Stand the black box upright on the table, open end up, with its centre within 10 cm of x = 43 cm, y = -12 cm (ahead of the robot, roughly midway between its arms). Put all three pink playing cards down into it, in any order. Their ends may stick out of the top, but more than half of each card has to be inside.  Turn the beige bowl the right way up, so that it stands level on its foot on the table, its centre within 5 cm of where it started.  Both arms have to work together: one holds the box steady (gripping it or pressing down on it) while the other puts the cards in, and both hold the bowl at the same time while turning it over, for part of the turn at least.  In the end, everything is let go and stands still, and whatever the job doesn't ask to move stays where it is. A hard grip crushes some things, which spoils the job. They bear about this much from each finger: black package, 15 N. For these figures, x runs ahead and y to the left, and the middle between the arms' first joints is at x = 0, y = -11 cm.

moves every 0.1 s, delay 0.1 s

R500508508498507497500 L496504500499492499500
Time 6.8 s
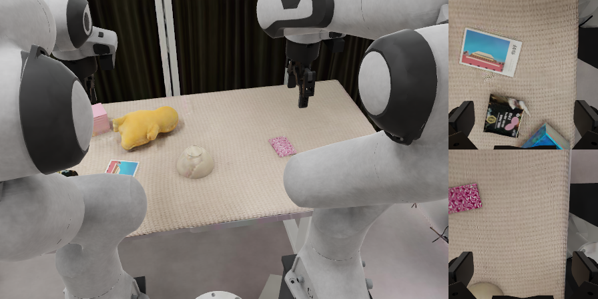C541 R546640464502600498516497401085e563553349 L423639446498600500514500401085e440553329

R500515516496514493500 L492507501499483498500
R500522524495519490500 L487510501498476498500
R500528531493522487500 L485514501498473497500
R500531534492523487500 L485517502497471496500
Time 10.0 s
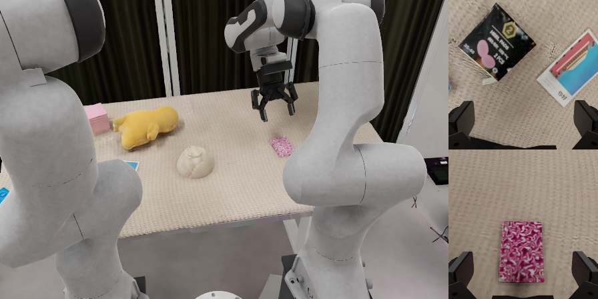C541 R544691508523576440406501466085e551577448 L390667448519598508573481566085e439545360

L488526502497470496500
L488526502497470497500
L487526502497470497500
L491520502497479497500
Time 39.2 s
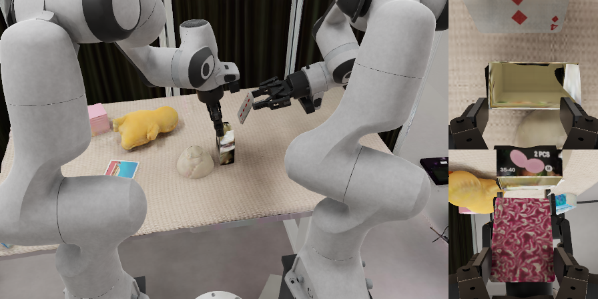C541 R520667499405527483516492402054e576561429 L497689494517599500516498401062e441559410

R488504493 L499500492
R489504493 L498500492
R490504493 L498500493
R489504493 L498500493
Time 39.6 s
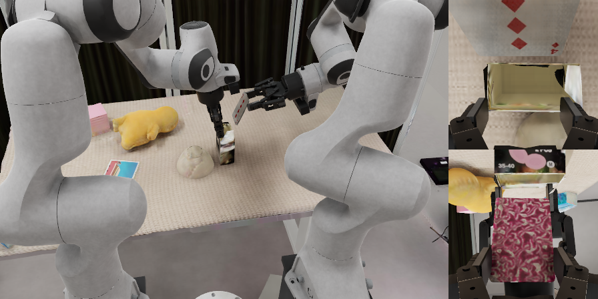C541 R516667499405527483516492402054e575561430 L497689494517599500516497401062e441559410

R489504493 L498501492
R489503493 L498502493
R492503494 L498502493
R495502494 L498502493
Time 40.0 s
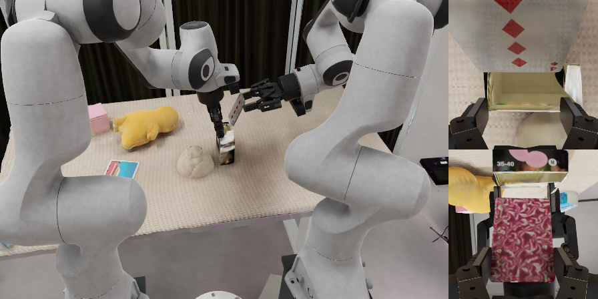C541 R514668498405526483516492402054e574561430 L497689494517599500516497401062e441559410

R497502495 L498502493
R499502495 L498502493
R499502495 L498502492
R499502495 L498502493
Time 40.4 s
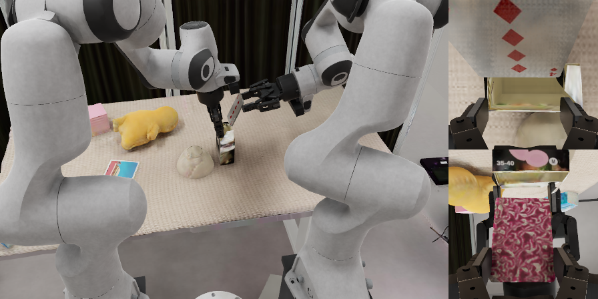C541 R513668498405527483516492402054e574561430 L497689494517598500516498401062e441559410

R499501495 L498502492
R499499496 L498502492
R500498497 L498502493
R501497498 L498502493
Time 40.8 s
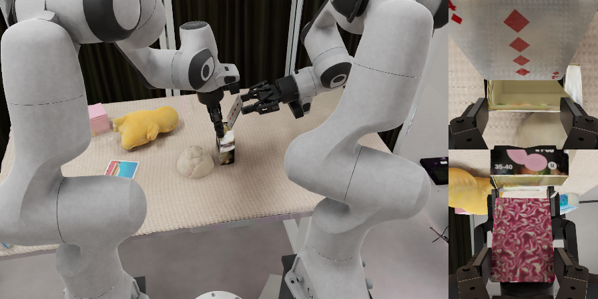C541 R513669497405527483515493401054e573561430 L497689494517598500516498401062e441559410

R501497499 L498502493
R501498500 L498502493
L498502493
L498502493
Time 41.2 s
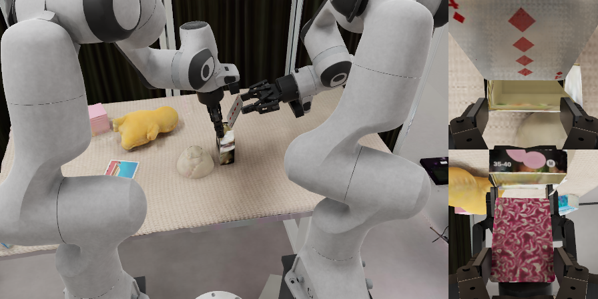C541 R513668497405528484515494401054e573560429 L497689494517598500516498401062e441559410

L498502493
L498502493
L498502493
L498502493
L498502493
R498506500 L498502493
R497511499 L498502493
R496516498 L498502493
R495521498 L498502493
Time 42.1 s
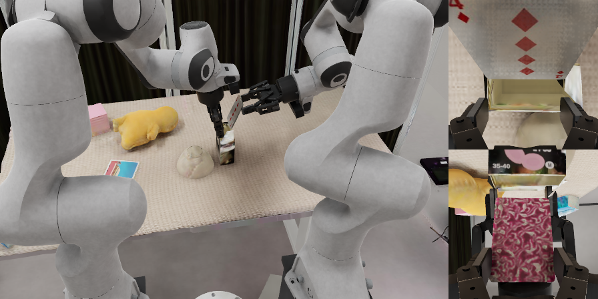C541 R513669496405528484515494401054e573560429 L497689494517598500516498401062e441559410

R494526499500500500500 L498502493
R494529499501500499500 L498502493
R492531500501500497500 L498502493
R491529499501499497500 L498502493
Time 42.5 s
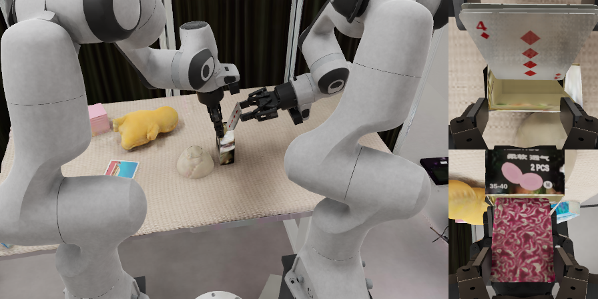C541 R512676496406530485514493401054e574562431 L497689494517598500516498401062e441559410

R491524500501499497500 L498502493
R492520500501499497500 L498502493
R493518501501499497500 L498502493
R494516501502499497500 L498502493
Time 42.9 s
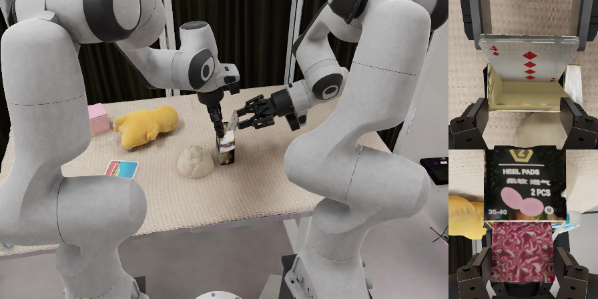C541 R510681495407533485514493401054e574564434 L497689494517598500516498401062e441559410

R495515500502499497500 L498502493
R496513500 L498502492
R496513500 L498502493
R496514501501499498500 L498502492
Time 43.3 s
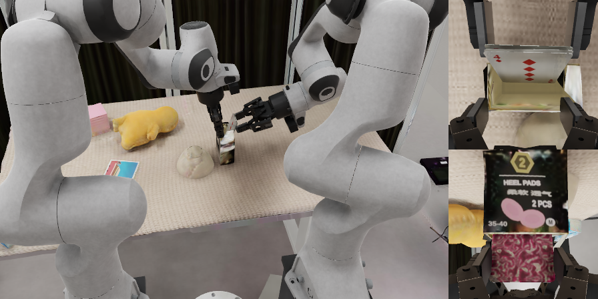C541 R509684495408536485514493401054e573564434 L497689494517598500516498401062e441559410

R496514501 L498502493
R496512501 L498502492
R497509501 L498502492
R498507502 L498502492
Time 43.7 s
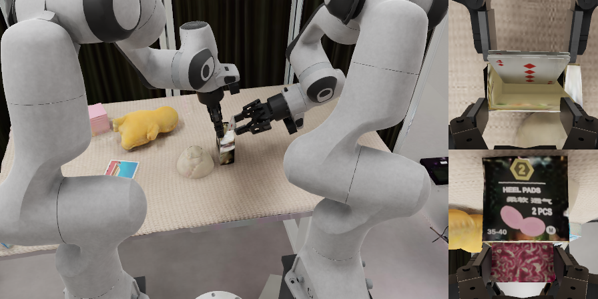C541 R509686495408537485514493401054e572565435 L497689494517598500516498401062e441559410

R498506502 L498502492
R499506502 L498502492
R499504502 L498502492
R500502503 L498502492
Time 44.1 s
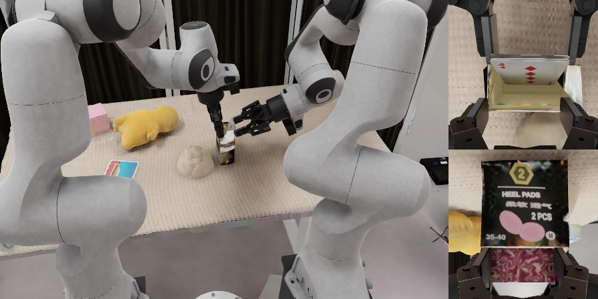C541 R508687494409538484515494401054e572565436 L497689494517598500516498401062e441559410

R501500504 L498502492
R501499503 L498502492
R501499502 L498502492
L498502492
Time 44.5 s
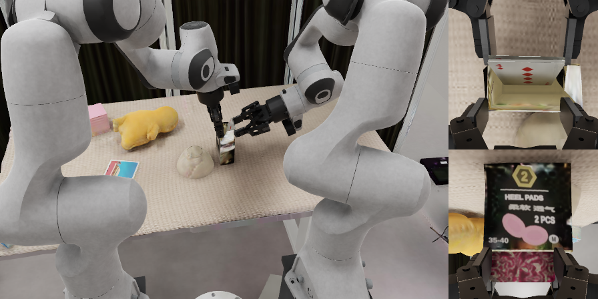C541 R508688495409538484515494401054e572566436 L497689494517598501516498401062e441559410

L498502492
L498502492
L498502492
L498502492
L498502492
R501499499500500500514 L497502492
R500499499500500500514 L497502492
R500499499500500500511 L497502492
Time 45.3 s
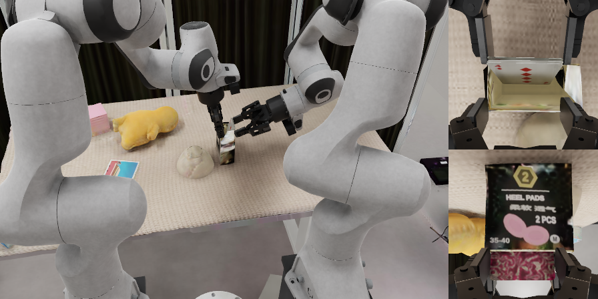C541 R509688495409538485514494401066e572566437 L498689494517598501516498401062e441559410

R498498499 L497502492
R498498498 L497502492
R498498498 L497502492
R498498498 L497502492
